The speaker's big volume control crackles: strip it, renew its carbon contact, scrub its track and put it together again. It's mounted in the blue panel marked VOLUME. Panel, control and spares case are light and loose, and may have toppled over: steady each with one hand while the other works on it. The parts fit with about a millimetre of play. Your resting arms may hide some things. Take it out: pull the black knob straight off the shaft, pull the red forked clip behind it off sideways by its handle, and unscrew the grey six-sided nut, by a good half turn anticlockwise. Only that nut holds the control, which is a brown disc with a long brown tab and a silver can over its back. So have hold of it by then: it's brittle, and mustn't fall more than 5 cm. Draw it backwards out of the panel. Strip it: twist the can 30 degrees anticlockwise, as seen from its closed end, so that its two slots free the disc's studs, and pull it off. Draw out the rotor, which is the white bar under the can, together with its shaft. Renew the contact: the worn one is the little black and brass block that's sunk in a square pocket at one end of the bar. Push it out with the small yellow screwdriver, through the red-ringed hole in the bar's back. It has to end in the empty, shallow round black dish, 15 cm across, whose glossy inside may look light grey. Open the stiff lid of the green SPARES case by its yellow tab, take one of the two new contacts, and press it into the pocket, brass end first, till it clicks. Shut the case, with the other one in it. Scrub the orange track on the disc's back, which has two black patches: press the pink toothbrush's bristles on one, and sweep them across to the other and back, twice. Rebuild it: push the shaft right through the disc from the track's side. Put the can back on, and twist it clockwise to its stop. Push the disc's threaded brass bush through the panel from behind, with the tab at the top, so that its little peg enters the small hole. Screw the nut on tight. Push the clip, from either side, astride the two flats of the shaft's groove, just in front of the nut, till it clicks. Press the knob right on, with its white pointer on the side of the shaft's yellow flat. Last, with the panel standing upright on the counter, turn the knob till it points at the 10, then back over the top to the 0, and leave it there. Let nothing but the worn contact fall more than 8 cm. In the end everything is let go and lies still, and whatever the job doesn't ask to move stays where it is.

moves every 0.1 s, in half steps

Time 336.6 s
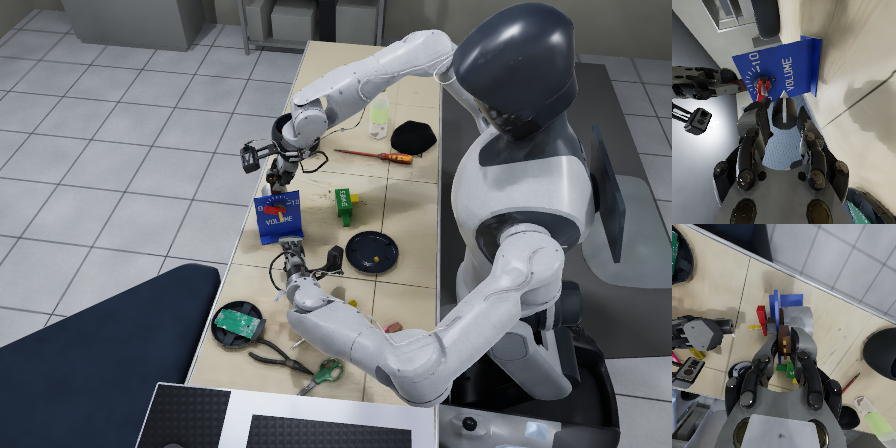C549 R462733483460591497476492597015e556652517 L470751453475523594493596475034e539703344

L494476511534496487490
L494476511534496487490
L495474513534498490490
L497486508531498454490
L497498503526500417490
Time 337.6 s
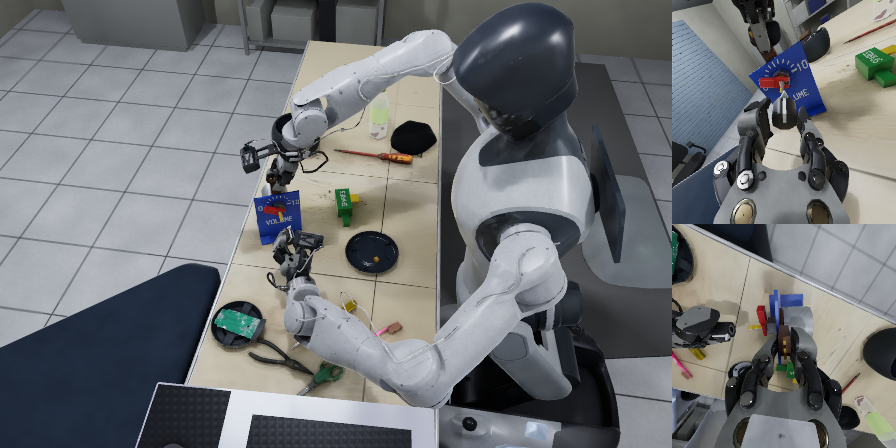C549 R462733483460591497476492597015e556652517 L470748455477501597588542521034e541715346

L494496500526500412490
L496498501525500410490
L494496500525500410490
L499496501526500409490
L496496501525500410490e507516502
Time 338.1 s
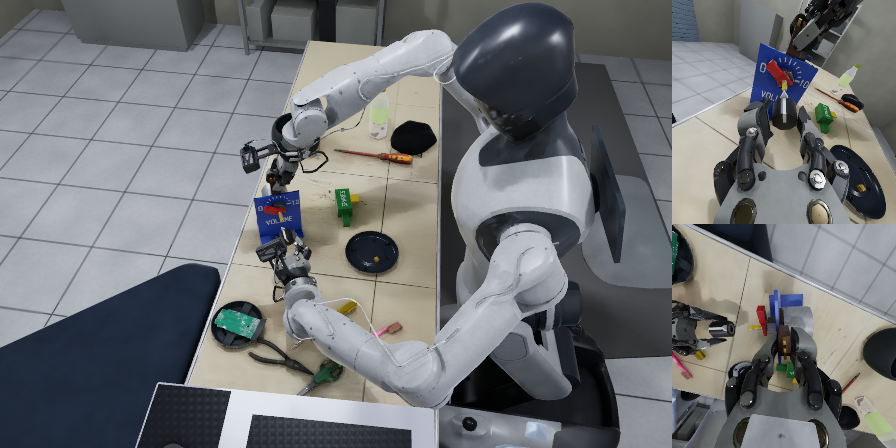C549 R462733483460591497476492597015e556652517 L470749455476498597587455520034e542717346

L499498501525500410490e507516502
L497494500528498410490
L497498511515500449490
L495498518503500489490
L494498522
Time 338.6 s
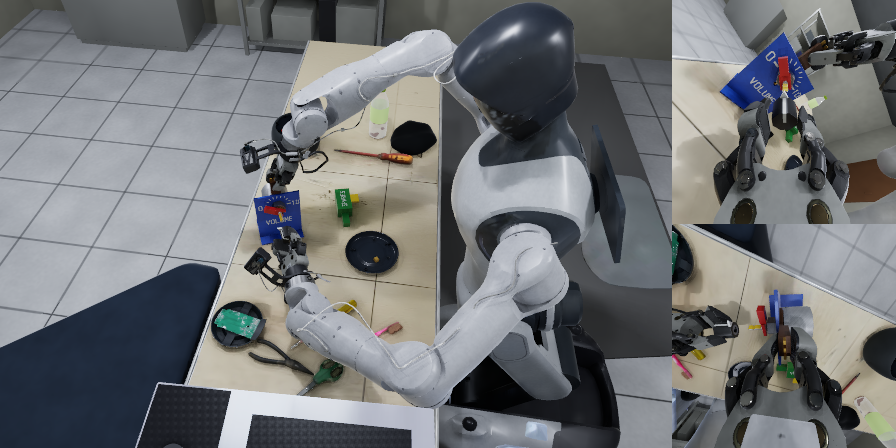C549 R462733483460591497476492597015e556652517 L471749458475497597555418512034e542719347

L493496513
L493498510
L493498510
L495498513
L494498511
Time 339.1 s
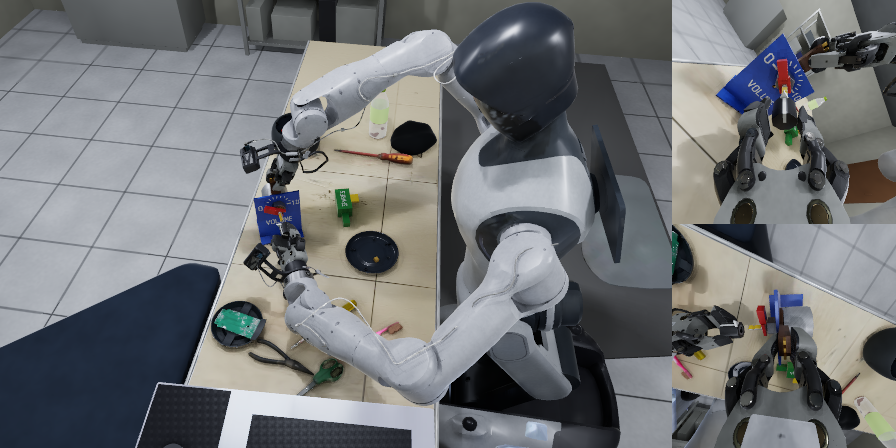C549 R462733483460591497476492597015e556652517 L470749461475497597555417511034e541720349

L493498513
L493498510
L496498504
hold
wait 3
L494498506
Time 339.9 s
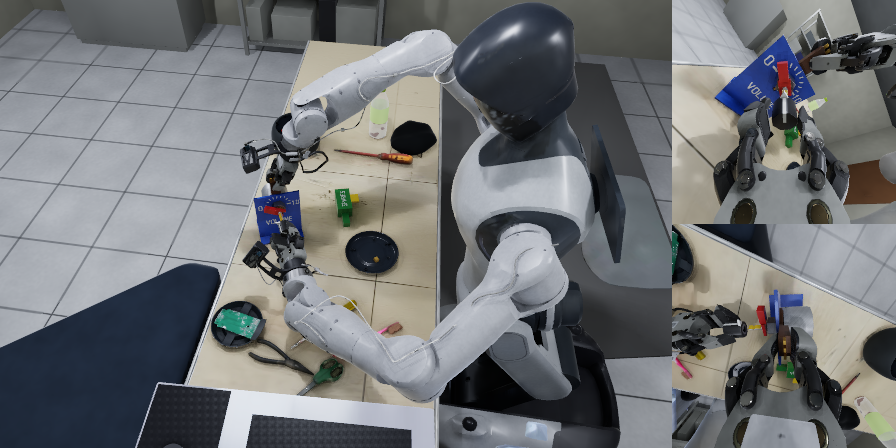C549 R462733483460591497476492597015e556652517 L469749462475497597555417512034e540720351

L493496510501500501490
L494494511
L497496506
L499496501
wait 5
L497500506
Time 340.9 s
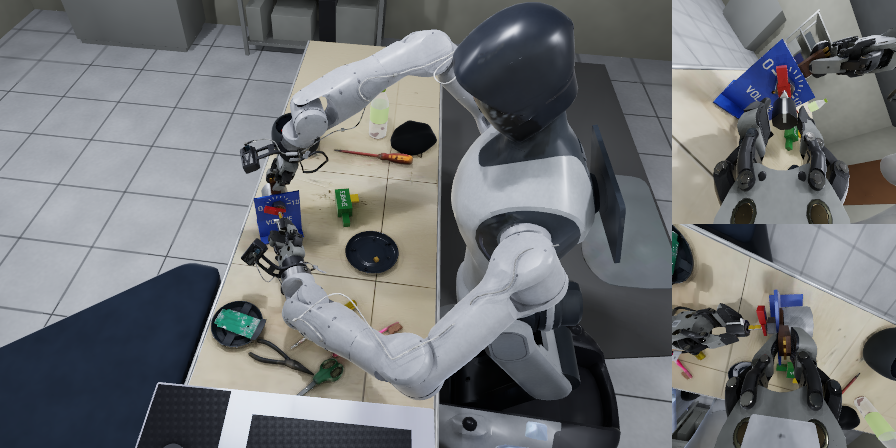C549 R462733483460591497476492597015e556652517 L468748464475496597556418511034e539720352

L496500510
L498500513
L498500513
L497500514
L497500517
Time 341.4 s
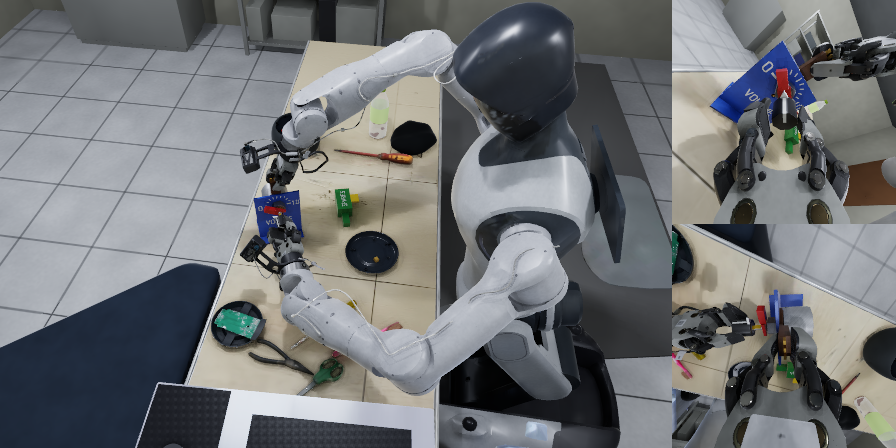C549 R462733483460591497476492597015e556652517 L467748467475496597556418511034e538721355

L497500517
L497500514
L500502511
L500502511
L498502513
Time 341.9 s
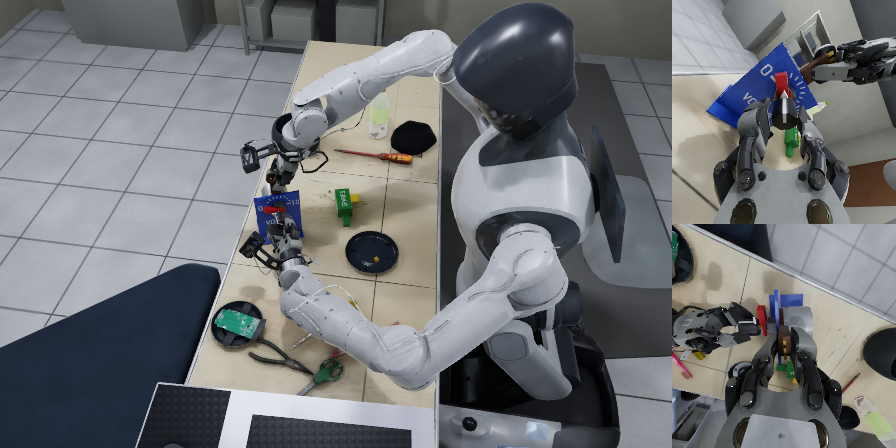C549 R462733483460591497476492597015e556652517 L467748470475496597556418511034e537721357

L498502513
L501502507
L501500504
L503500503
L503502500
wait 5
L503500500491500539490
L501500501480498577490
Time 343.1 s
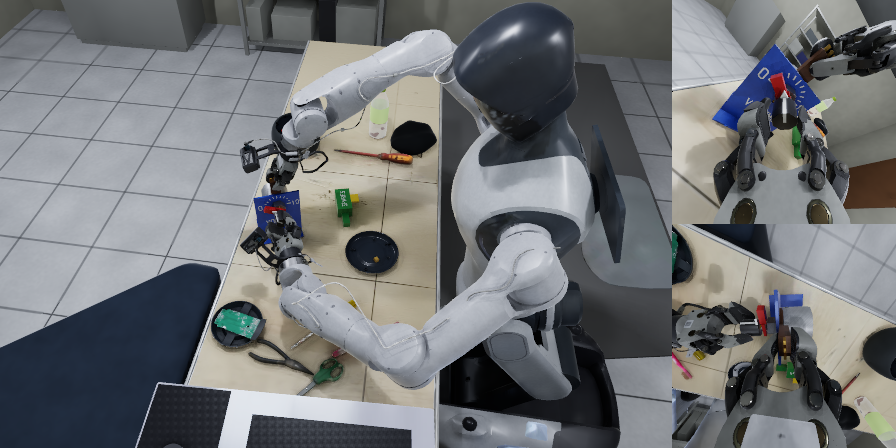C549 R462733483460591498476492597015e556652517 L466748470475496597571432515034e537721358

L501502501477498586490
L501502501475500584490
L501502501475498584490
L501502501475498587490e504508499
L500502500475498587490e504508499
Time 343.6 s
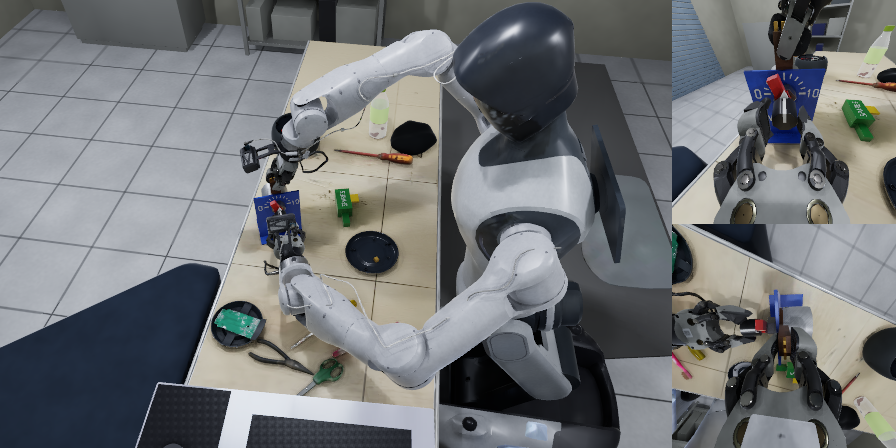C549 R462733483460591498476492597015e556652517 L465747470476498597596511524034e536720357

L500500500478498584490
L500502500475498584490
L500502500475498584490
L500502500475500584490
L499502499474500586490
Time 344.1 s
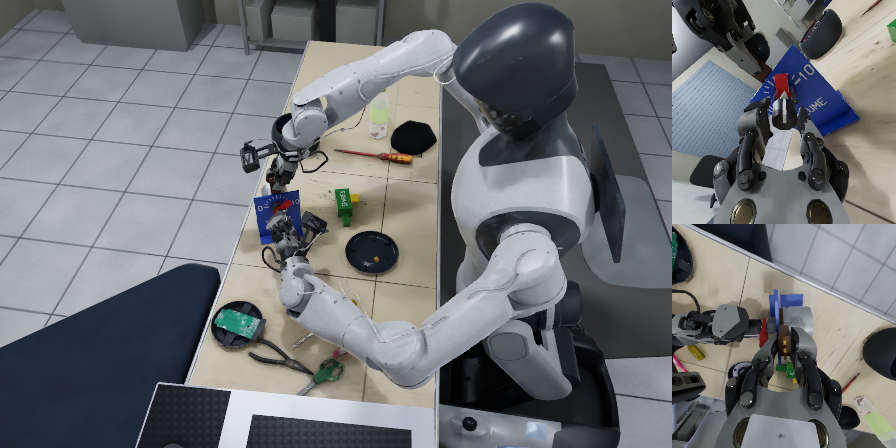C549 R462733483460591498476492597015e556652517 L465746470476500597556581514034e535718357

L499502499475498587490
L497500500477498586490e497496500
L497500500475498584490e497496500
L496500498477496586490
L497500500487498548490
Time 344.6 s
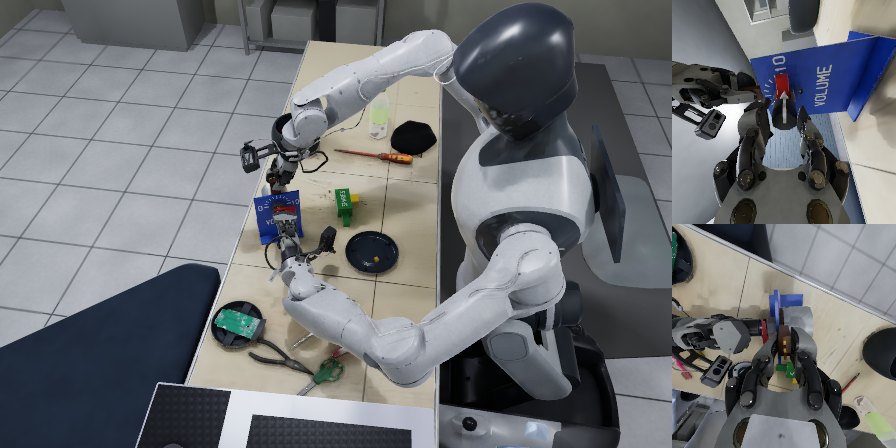C549 R462733483460591498476492597015e556652517 L466745470474501596483598495034e534715357

L497498500498500510490
hold
hold
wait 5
L499500499509500461490
L499500499522500421490
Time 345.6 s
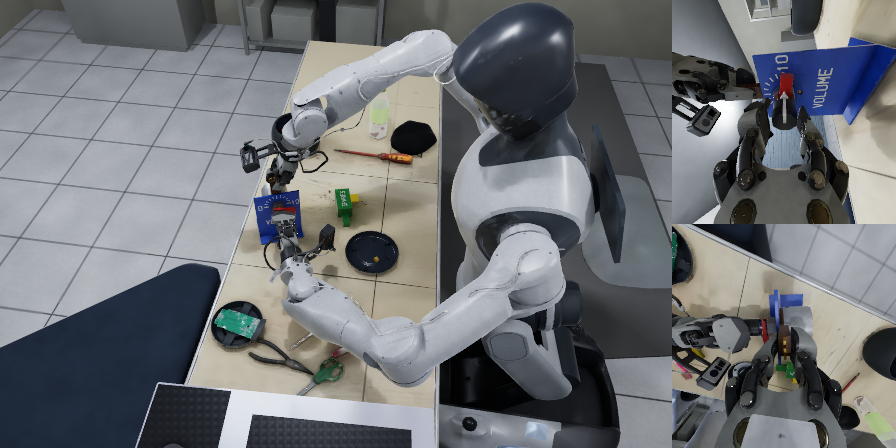C549 R462733483460591498476492597015e556652517 L465745470474501597502600499034e534716357

L499498499525500410490
L499498499525502410490
L499500499525502410490
L499500499525500413490
L499502499523500411490
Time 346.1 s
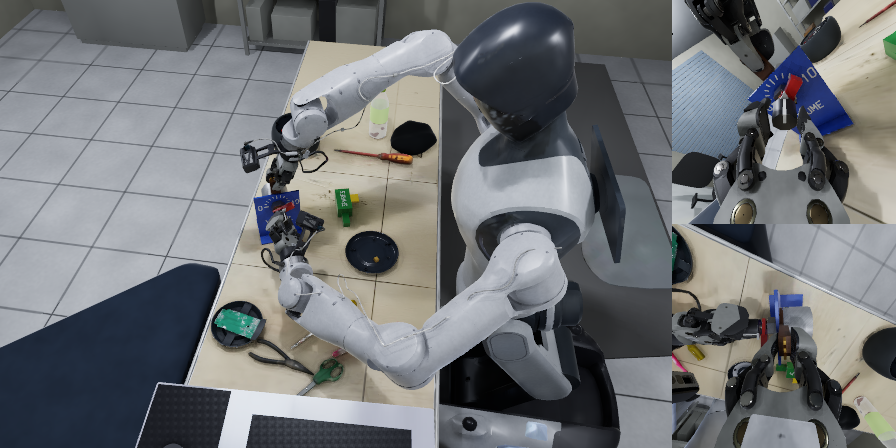C549 R462733483460591498476492597015e556652517 L465746470476500597576562519034e536720357

L500502500525502410490
L499502499525500410490e515532505
L500502500525500410490e518534505
L500502500526502412490
L501504499525502413490
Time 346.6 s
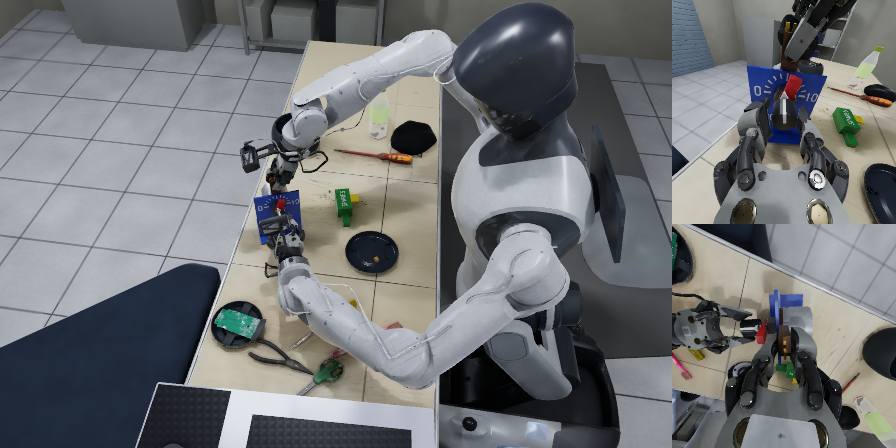C549 R462733483460591498476492597015e556652517 L465747470476497597595478523034e539726358

L503504500523502411490
L503502500525502410490
L503502500525502410490
L503504500523502411490e514524506
L504502502525504413490e517528509
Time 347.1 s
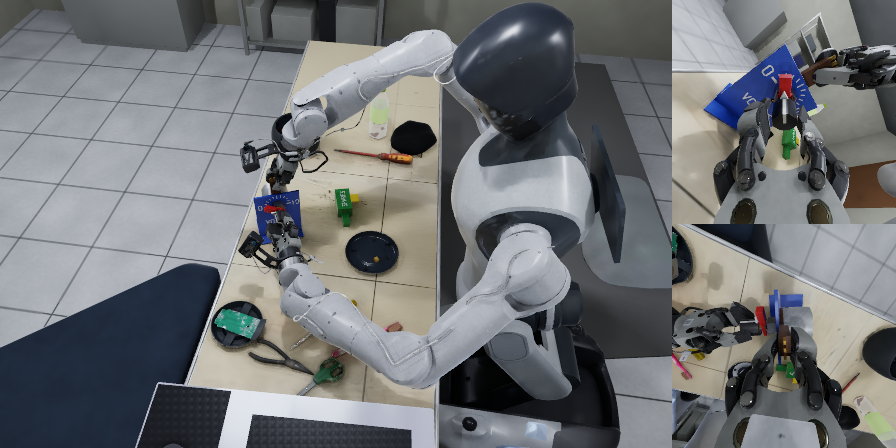C549 R462733483460591498476492597015e556652517 L466748470474496596544411508034e541729359

L504500502528502410490
L504502502525502410490
L504500502526502412490
L504498502517502451490
L504498502504502490490
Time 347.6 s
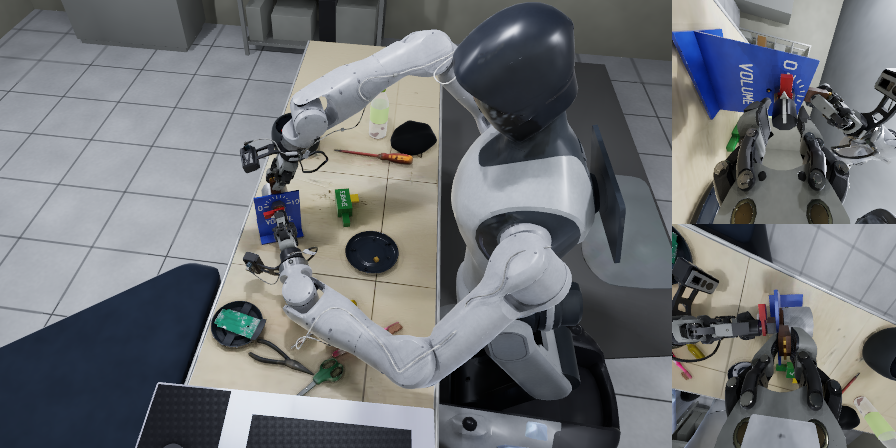C549 R462733483460591498476492597015e556652517 L467747470472495596481402490034e544733360

L504500502492500524490
L504500502486500546490
L504500502491500531490e501504501
L504502502497500508490e506508503
hold
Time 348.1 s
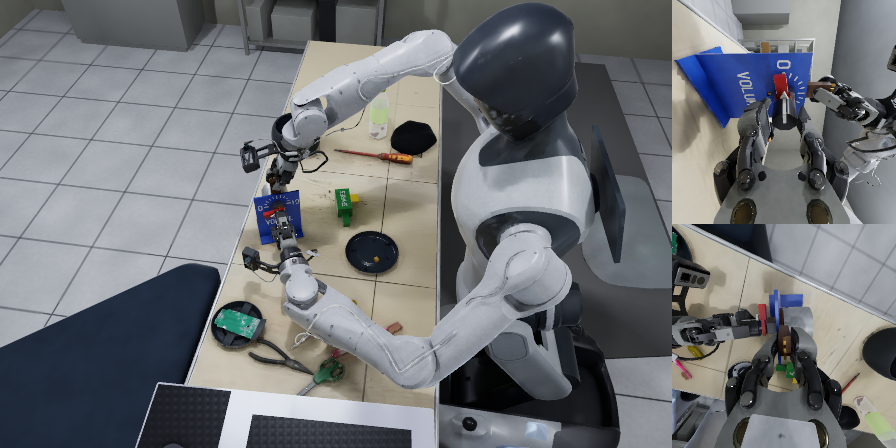C549 R462733483460591498476492597015e556652517 L467748470472495596501400496034e544733360

hold
hold
hold
hold
R501502499500500500526 L501500501500502500521
R501502499500500500526 L501500501500502500521
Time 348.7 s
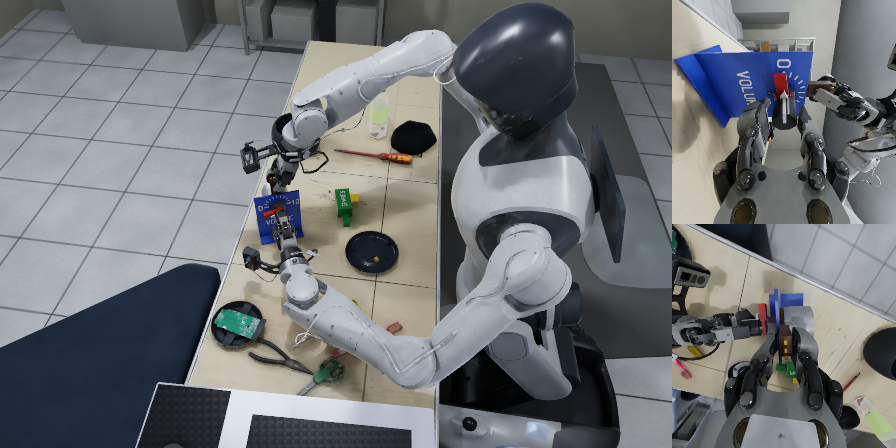C549 R463734483460592497476492597027e556652517 L468748471473495596502400496043e544733360

R499500499499500501521 L500500500500500500518
R491490503500502503505 L497500497
R493490504
R493488504 L496502496
R491488505 L496502496
R500468506 L501502475
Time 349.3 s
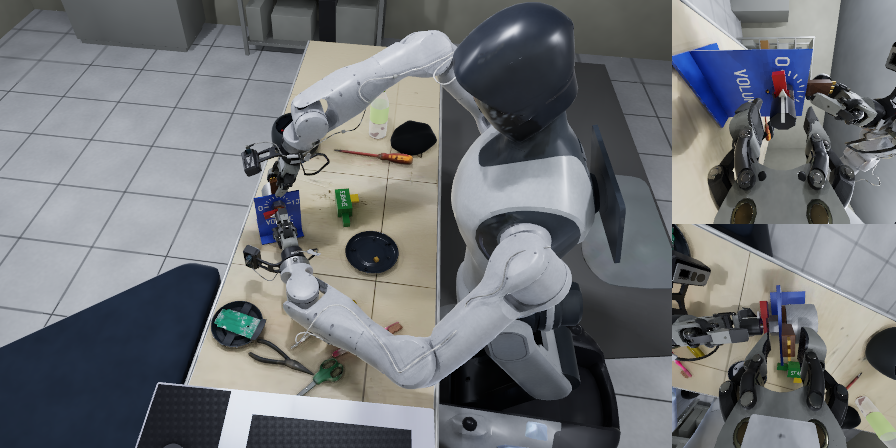C549 R464734482461592497476492597040e556652517 L469747471474495596502400495054e544733360

R510448507 L507504452
R511438506 L507504444
R508444506 L507502452
R506452506 L507500461
R500468506 L502498476
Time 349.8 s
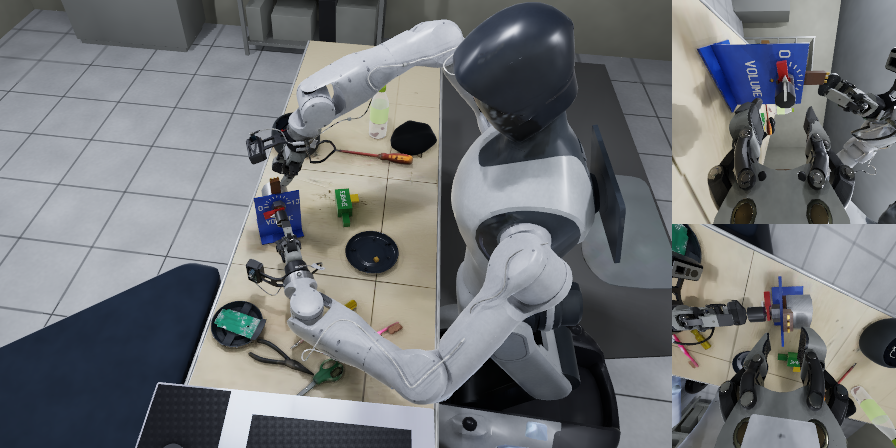C549 R468725483461592498476492597040e560647518 L471748460474496596502400496054e548732352

R498472504e510494513 L500498480
R501472504e508494514 L502498479
R500472503 L499500476
R498476504 L499498482
R497476506 L499498484
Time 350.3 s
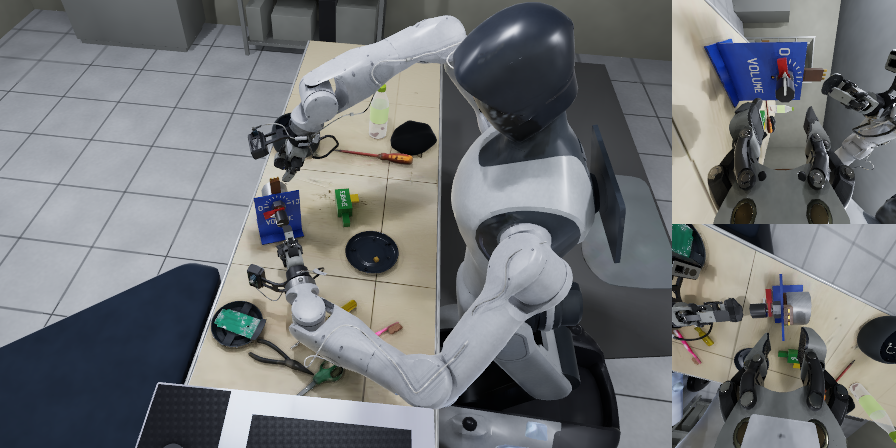C549 R469721483461592497476492597040e562646520 L472748457474496596502400496054e550731349

R497476506 L499498484
R498476504 L499500482
R498478504 L499498482
R497482506 L497498489
R496486504 L496498493
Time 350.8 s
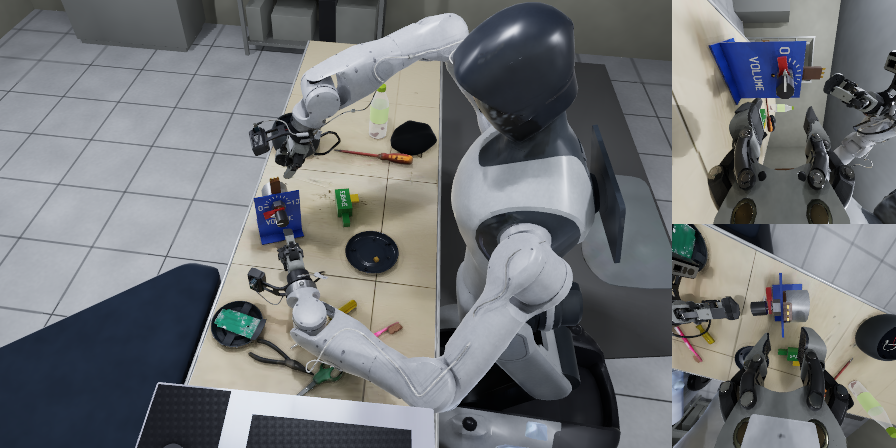C549 R470719483461592498476492597040e563644520 L473748454474496596502400496054e551731348

R494488503 L496498496
R493488504 L496498496
R493488504 L496498496
R493488504 L496498496
R493488504 L496500496
R493488504 L497500497
R494490503
R496494501
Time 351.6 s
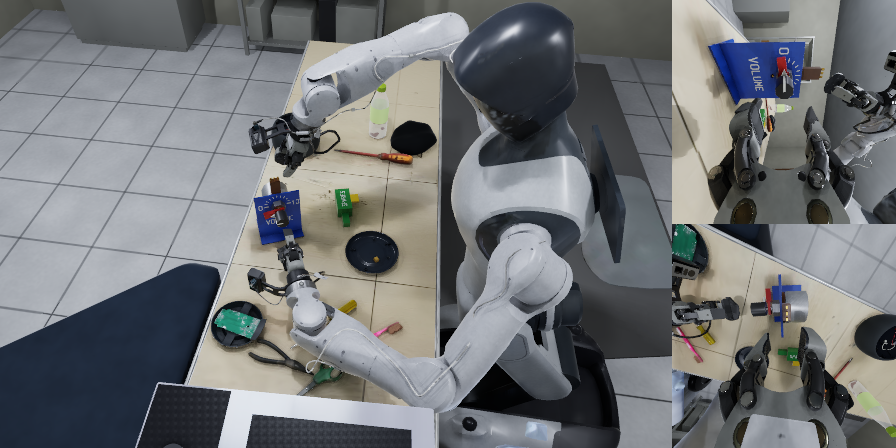C549 R470718484460592498476492597040e563644520 L473748454473495596502400496054e551731347

R497496500
hold
hold
hold
hold
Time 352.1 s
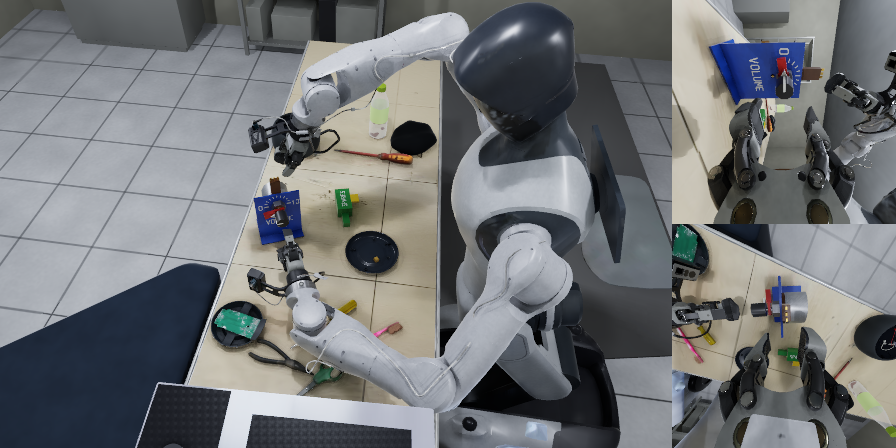C549 R470718484460592498477492597040e563644520 L472748454473495596502400496054e551731347

hold
hold
hold
hold
hold
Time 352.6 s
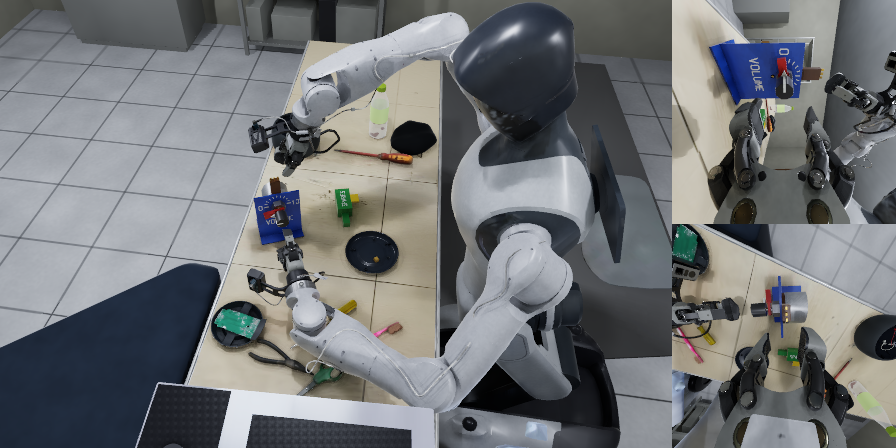C549 R470718484460592498477492597040e563644520 L472748454473495596502400496054e551731347

hold
hold
hold
hold
hold
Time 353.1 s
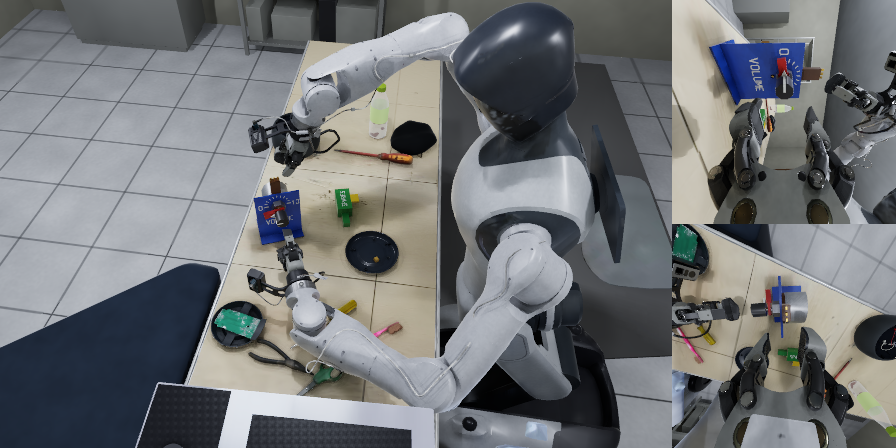C549 R470718484460592498477492597040e563644520 L472748454473495596502400496054e551731347

done
